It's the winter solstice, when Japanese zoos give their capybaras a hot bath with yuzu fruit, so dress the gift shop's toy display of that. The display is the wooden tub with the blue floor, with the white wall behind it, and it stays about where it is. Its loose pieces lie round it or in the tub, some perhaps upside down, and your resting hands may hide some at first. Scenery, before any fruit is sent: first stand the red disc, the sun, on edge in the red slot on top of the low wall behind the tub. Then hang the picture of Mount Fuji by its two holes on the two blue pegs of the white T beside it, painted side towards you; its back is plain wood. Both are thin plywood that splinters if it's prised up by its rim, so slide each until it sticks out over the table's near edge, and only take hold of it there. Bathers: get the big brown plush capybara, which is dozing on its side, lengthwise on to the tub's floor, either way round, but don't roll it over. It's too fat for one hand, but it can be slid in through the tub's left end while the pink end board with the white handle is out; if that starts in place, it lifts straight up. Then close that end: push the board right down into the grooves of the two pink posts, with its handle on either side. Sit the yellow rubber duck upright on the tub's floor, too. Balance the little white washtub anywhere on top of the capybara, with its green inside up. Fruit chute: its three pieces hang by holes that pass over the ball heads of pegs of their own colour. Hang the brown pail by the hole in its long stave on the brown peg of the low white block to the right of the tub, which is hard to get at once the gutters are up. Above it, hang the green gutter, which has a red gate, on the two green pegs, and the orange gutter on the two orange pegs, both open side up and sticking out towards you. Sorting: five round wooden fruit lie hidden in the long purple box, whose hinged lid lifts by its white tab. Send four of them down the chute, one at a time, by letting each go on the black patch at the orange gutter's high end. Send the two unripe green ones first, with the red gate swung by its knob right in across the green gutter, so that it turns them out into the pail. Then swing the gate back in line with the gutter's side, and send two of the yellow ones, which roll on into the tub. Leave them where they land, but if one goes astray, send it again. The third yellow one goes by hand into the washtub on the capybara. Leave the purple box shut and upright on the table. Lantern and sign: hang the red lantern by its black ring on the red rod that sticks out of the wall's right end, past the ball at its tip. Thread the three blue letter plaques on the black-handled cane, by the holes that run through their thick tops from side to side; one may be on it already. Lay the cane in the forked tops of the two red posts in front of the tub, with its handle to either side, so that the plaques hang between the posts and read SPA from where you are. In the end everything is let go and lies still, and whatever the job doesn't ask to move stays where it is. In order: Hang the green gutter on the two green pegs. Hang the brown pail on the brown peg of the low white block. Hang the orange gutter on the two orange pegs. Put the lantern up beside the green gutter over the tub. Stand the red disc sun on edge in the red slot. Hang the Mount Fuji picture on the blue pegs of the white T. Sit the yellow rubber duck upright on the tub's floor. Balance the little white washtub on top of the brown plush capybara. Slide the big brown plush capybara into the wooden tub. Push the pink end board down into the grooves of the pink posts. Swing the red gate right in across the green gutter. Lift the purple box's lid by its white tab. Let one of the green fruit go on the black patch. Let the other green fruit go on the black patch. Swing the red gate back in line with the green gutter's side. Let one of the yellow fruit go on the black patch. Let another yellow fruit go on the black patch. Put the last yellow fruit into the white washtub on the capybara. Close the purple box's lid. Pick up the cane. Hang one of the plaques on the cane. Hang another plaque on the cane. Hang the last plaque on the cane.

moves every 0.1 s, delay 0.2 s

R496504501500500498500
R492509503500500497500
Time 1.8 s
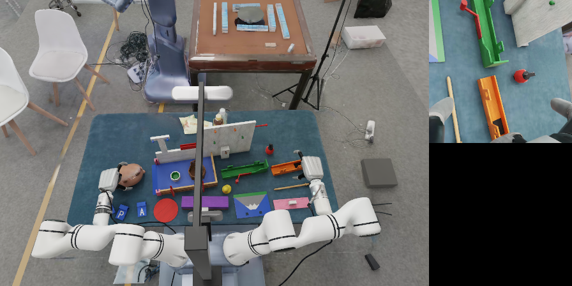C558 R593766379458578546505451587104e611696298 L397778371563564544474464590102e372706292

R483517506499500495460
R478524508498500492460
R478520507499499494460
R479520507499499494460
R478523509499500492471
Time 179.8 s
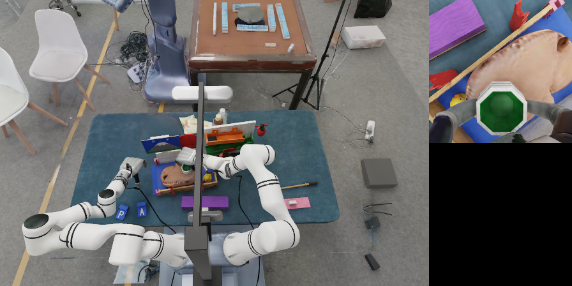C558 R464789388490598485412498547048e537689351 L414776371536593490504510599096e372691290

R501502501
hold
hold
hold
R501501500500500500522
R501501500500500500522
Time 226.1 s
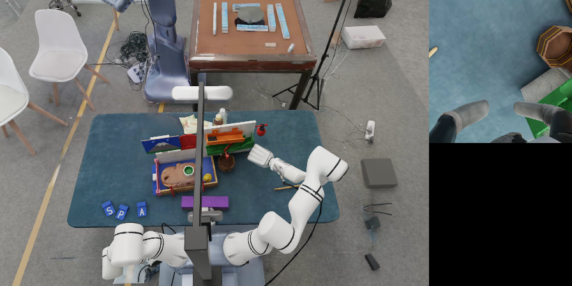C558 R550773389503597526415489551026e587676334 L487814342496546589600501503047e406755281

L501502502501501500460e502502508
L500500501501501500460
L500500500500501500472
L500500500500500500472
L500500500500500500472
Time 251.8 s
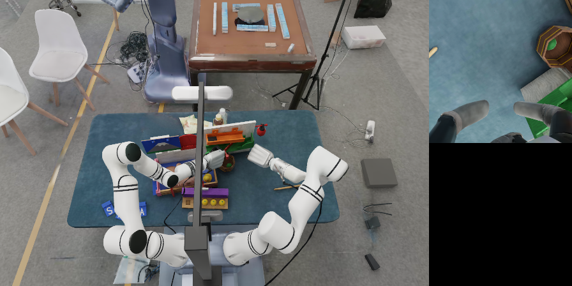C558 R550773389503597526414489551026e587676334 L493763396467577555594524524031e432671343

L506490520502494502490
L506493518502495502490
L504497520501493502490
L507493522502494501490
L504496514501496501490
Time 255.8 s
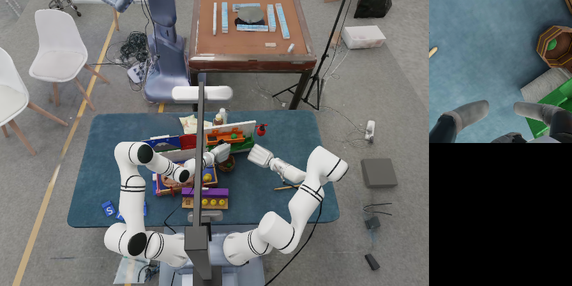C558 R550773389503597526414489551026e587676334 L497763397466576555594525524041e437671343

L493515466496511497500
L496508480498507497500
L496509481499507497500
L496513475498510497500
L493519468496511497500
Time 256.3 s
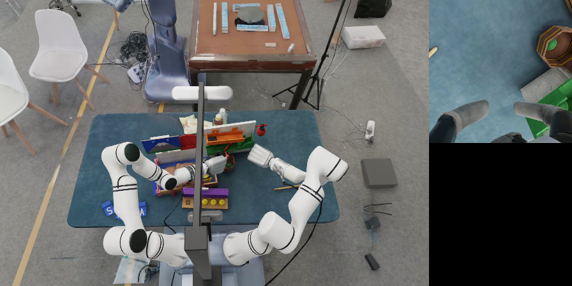C558 R550773389503597526414489551026e587676334 L495767386478579558597521508041e425677344

L493520471497512497500
L493522471496513496500
L493520477497512497500
L492521480498512498500e486518498
L492525479498513497500e494519500
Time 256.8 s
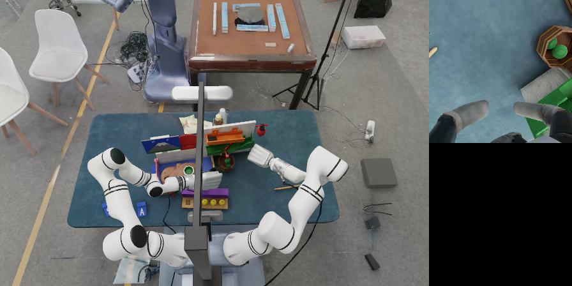C558 R550773389503597526414489551026e587676334 L492778370497584555598514483041e412688344

L492523482499511498500
L492524484499512497500
L493527484498513496500
L492526486498512497500
L494524486498511497500
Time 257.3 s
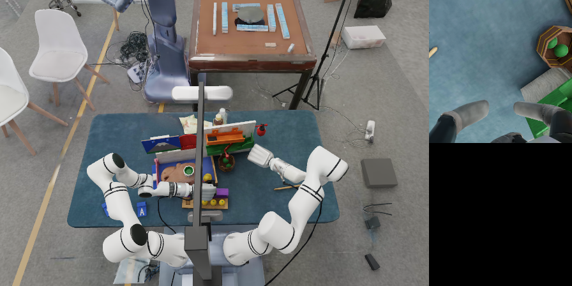C558 R550773389503597526414489551026e587676334 L489791361513586550592508462041e411698344

L495523487498511497500
L495522487498510498500
L496516491499508498500
L497513492499506498500
L497510494499505498500
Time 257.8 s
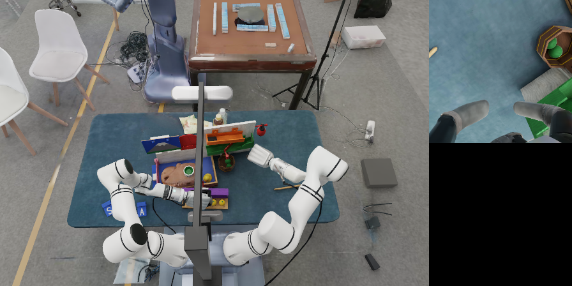C558 R550773389503597526414489551026e587676334 L486802355524586544585504447041e415708345

L498509494499504499500
L498507495499503499500
L498506495499503499500
L498506496499503499500
L498506496499503499500
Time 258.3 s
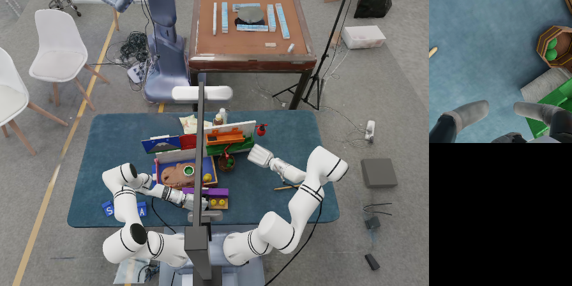C558 R550773389503597526414489551026e587676334 L486806353528587541581502441041e416714344

L498506496
L499503497
L499501498
hold
hold
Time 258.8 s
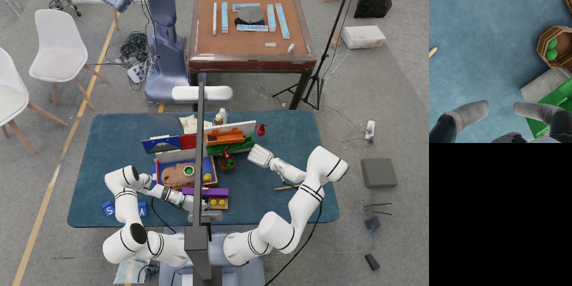C558 R550773389503597526414489551026e587676334 L485808352530587540580501439041e417717344

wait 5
R496501501502499499500
R491502503503497498500
R479504504505493496500
R472505507509489493500
R466507506510487492500
R465508507510487491500
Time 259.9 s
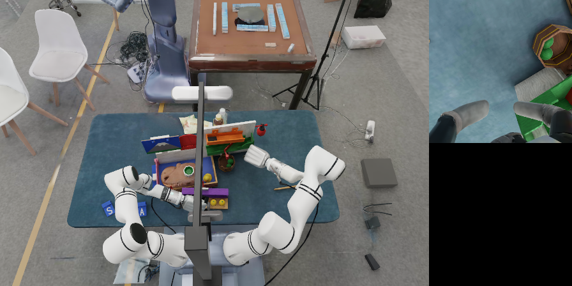C558 R543774390507593535409491541026e585679337 L485808352530587540580501439041e417717344

R464507507510488492500
R464507507510488492500
R465507507510487491500
R465507508510487491500
R469509509509488492500
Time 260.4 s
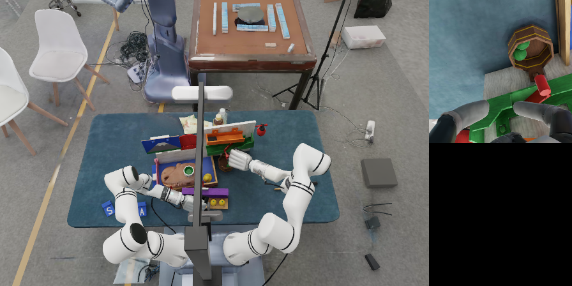C558 R526777394511583555402501518026e578684343 L485808352530587540580501439041e417717344

R475510509507491494500
R485506506504494496500
R493507507502497498500
R497510509
R499511508
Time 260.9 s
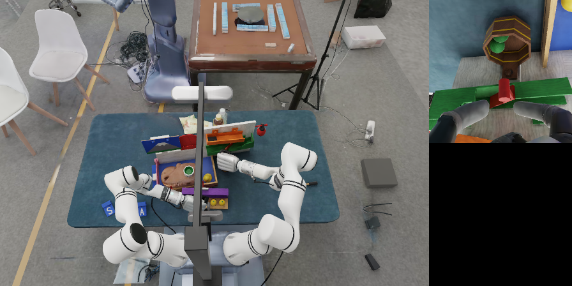C558 R515781398510575565401509505026e571689347 L485808352530587540580501439041e417717344

R499508506500499499500
R500506505
R500506504
R501507504
R502507504
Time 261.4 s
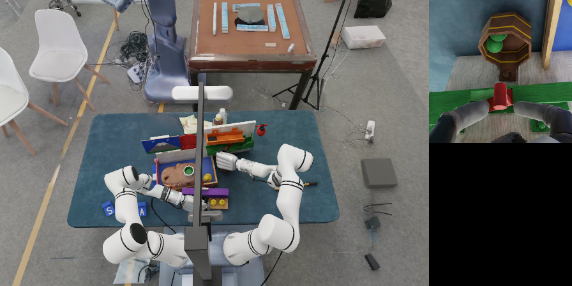C558 R515785402510575565401510504026e569693349 L485808352530587540580501439041e417717344

R502507505
R501505503
R501503501
hold
hold
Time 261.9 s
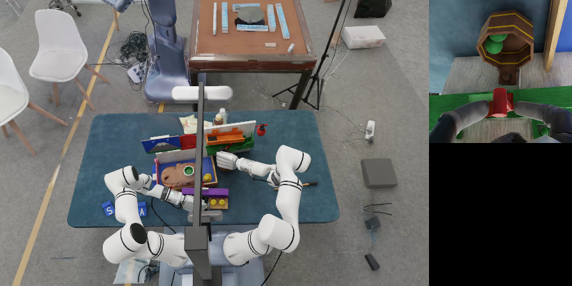C558 R515787403510575565401510504026e569695349 L485808352530587540580501439041e417717344

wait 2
R499500499
R498500499
R495500499
R493500500
R491500499
R491501499
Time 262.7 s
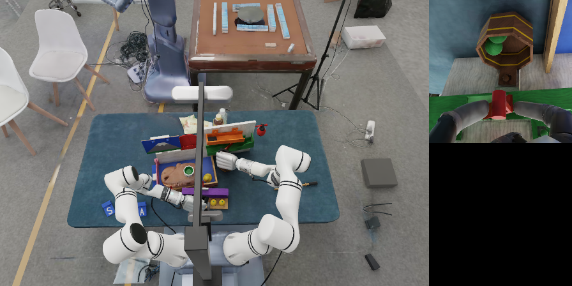C558 R514787403511575565401510504026e568695349 L485808352530587540580501439041e417717344

R492500499
R493500499
R492500500
R493500500
R493500500
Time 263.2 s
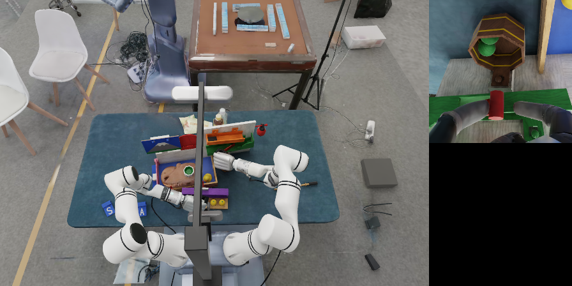C558 R511788403511575565401510504026e567695350 L485808352530587540580501439041e417717344

R492500501
R492499501
R493499501
R493500502
R493500502
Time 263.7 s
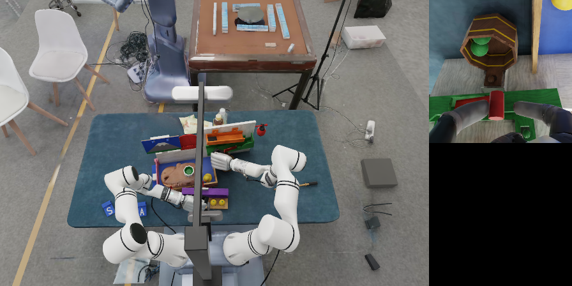C558 R508788403511575565401510504026e565696350 L485808352530587540580501439041e417717344

R494500502
R494500503
R495499502
R496498501
R496498500
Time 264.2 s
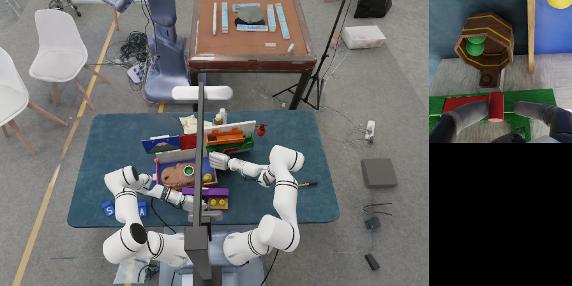C558 R506789404511575565401511505026e564696350 L485808352530587540580501439041e417717344

R498499500
R498499500
R498499500
R498499500
hold
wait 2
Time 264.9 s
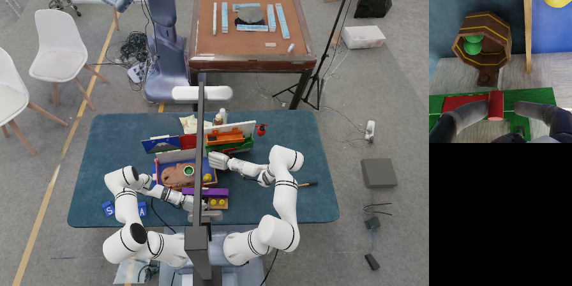C558 R506788404511575565401510504026e564696350 L485808352530587540580501439041e417719343

hold
R501499500 L501506501499501499500
R502499500 L502512502
R503496496 L502518503
R504492492 L503522503
R507485486499502501500 L503521503
R508480481498503502500 L503517502
R519484482495506504500 L501509501500501500460
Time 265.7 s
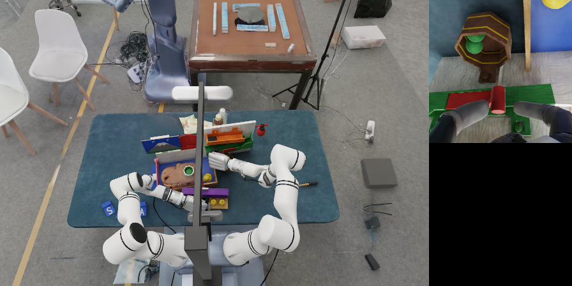C558 R507785401510575565401510505026e566693350 L486816353531587539579499439041e420726341

R530490485493509506500 L500503500500501500460
R525496492495507504500 L499501500500500500475
R524498493494506504500 L500501500500500500475
R530497491493508506500 L500500500500500500475
R532498493494508504500
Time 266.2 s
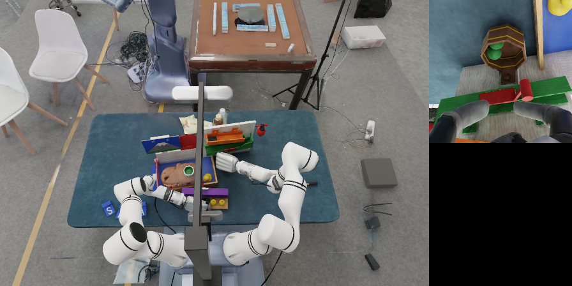C558 R518779394510583555401501516026e574686345 L486818354531587539579499438031e421731339

R531499492493508505500
R534497491492509507500
R531499492494509505500
R530498492494508504500
R533497490492509506500
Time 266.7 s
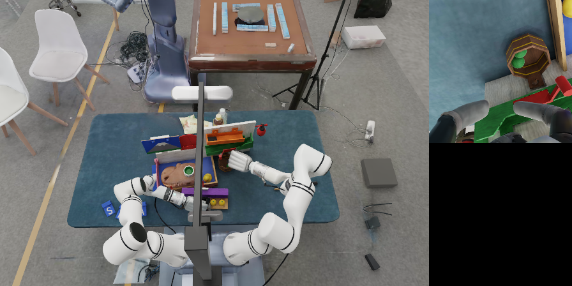C558 R532778390509589545405494529026e582684341 L486818354531587539579499439031e421731339

R532498493494508504500
R531498493494508505500
R534497491492509506500
R532498493494508504500
R529498493495508504500
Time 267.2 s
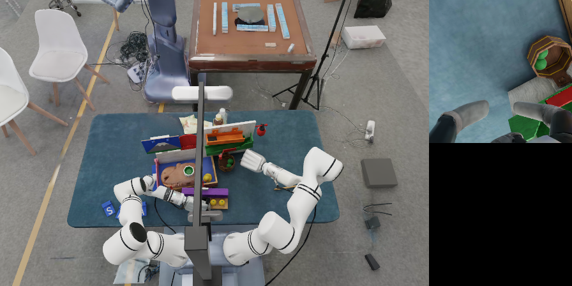C558 R548776386503595530412489546026e588681335 L486818354531587539579499439031e421731339

R527498492494508505500
R528498493495507503500
R521498495496505502500
R517499496496504502500
R514500496497503502500
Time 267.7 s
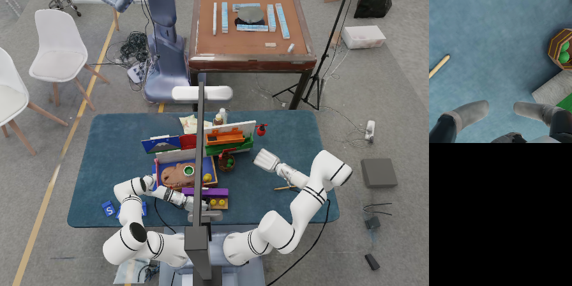C558 R558775383499598522418487556026e591679331 L486818354531587539579499439031e421731339

R513500497498503501500e506499493
R511500497498503501500
R510500498498503501500
R510500497498502501500
R510500497498502501500
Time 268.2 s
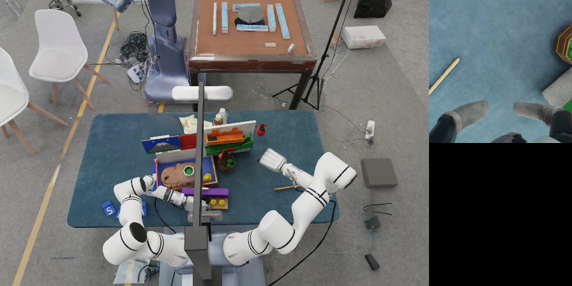C558 R563774382497598518421487560026e593678329 L486818354531587539579499439031e421731339

R509500497
R506500498
R504501499
R503501499
R502501499
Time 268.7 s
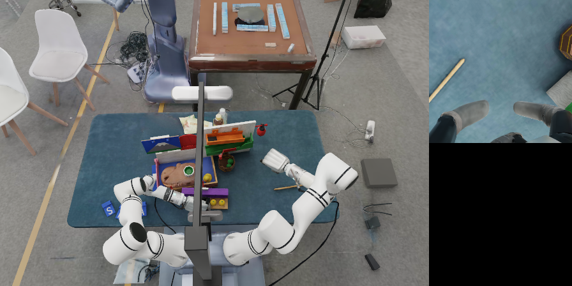C558 R565774381496599517422487561026e594678328 L486818354531587539579499439031e421731339

R502501499
R502501499
R502501499
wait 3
L500496499
L500492497
L501482496
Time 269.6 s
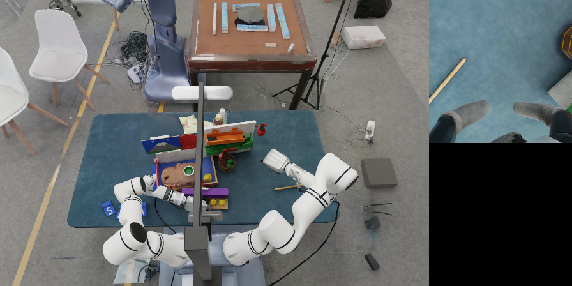C558 R566774381496599516422487562026e594678328 L486818353531587539579499438031e420728340

L501474497500498500490
L503467503501494501490
L504465507502490502490
L506462514502486503490
L507461518502484504490
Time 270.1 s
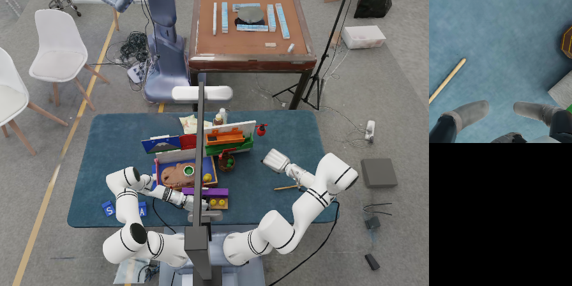C558 R566774381496599516422487562026e594678328 L487804354525586544584503446031e415712344

L508459521503482503490
L508460521503482503490
L507462523502482504490
L507463525502481504490
L508465528502481503490
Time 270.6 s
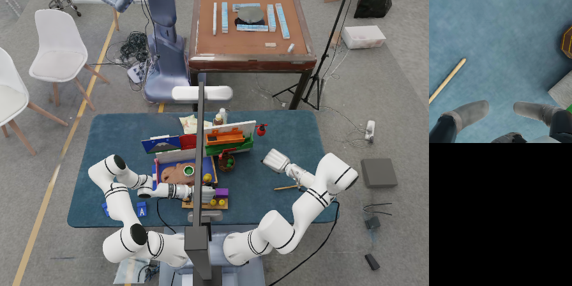C558 R566774381496599516422487562026e594678328 L490784366504583556596513475031e411693344

L508468529500482503490
L508470534501482503490
L509470538503482503490
L508476537503484502490
L507481534503487502490
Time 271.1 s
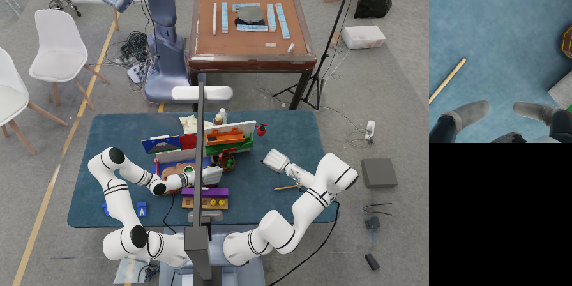C558 R566774381496599516422487562026e594678328 L494769384480580557598520507031e419681344

L505484533503488503490
L505483533503488503490
L505484534503488502490
L505485534503489502490
L504492520502493502490
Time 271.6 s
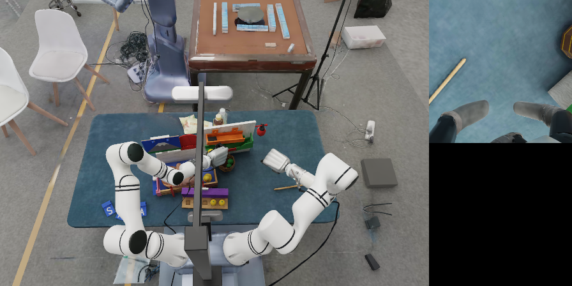C558 R566774381496599516422487562026e594678328 L496760401464576554593523529031e435672343

L504494518502494502490
L503496520501493502490
L503493523502493501490
L502497514501495501490
L501503510500496501490
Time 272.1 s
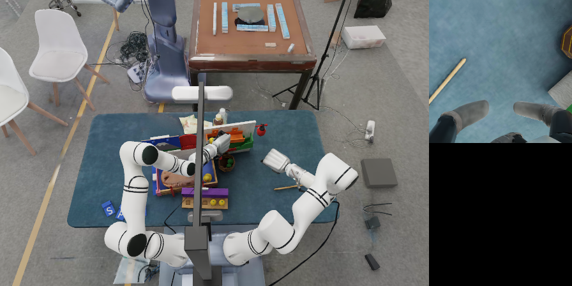C558 R566774381496599516422487562026e594678328 L497757410456573552589525539031e445670342

L501506509
L501506509500498500490
L500505507500498500490
L499507504
L500507503
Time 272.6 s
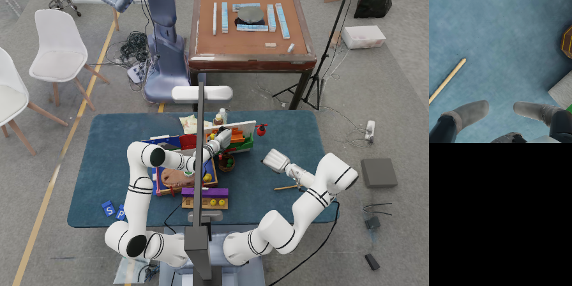C558 R566774381496599516422487562026e594678328 L497759415453573550586525543031e449671342

L499508503
L499508503
L499507501
L499503500
hold
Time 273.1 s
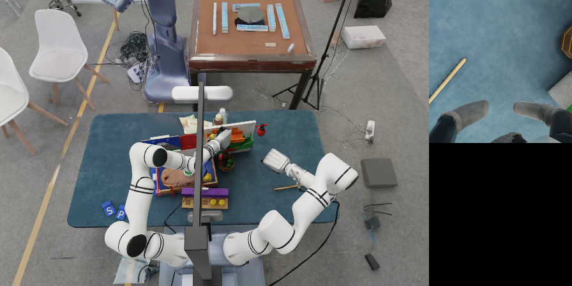C558 R566774381496599516422487562026e594678328 L498762416453572551586526543031e450674343

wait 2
L500501500500499500523
L500501500500499500523
L501500500500500500518
L500499501501500500506
hold
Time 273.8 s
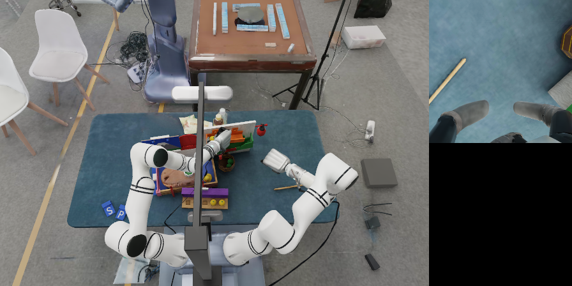C558 R566774381496599516422487562026e594678328 L497762416453573550586526544041e450674343

hold
L500502499
hold
hold
hold
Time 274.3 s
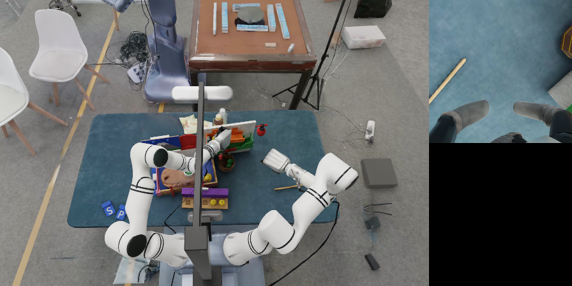C558 R566774381496599516422487562026e594678328 L498762416453572551586525544041e450674343

hold
L501494497
L503487495
L505487485500505500496
L505491478502510500500
L501504472502513499500
L498512471503514499500
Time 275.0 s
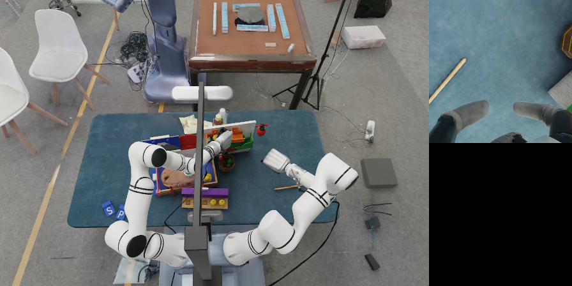C558 R566774381496599516422487562026e594678328 L499759409457572555590526536041e446673343

L496513476502511499500
L498513476502512498500
L499514473502514498500
L497515475501511499500
L497515477501511499500
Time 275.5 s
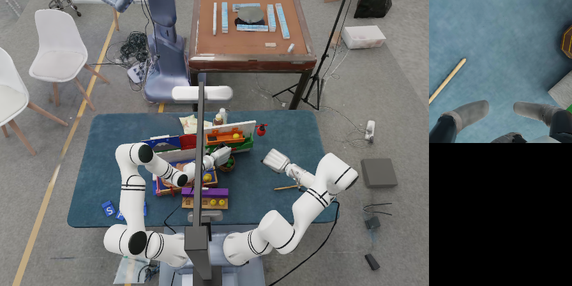C558 R566774381496599516422487562026e594678328 L498767395473570566596523515041e435679346

L497517475500513498500
L496516478499510499500
L496517479498510499500
L499519475496513498500
L496518481497510500500
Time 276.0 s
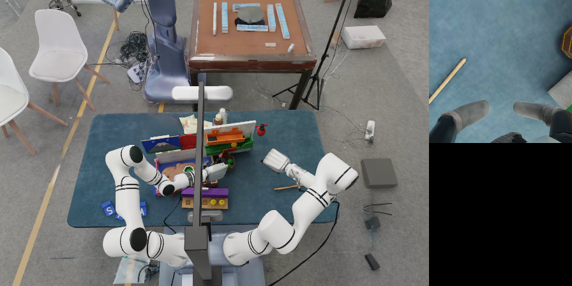C558 R566774381496599516422487562026e594678328 L498775382489573568598520494041e425687347

L496517483497510500500
L498520479494512499500
L496518484496509500500
L496518485495509500500
L498522480491511499500
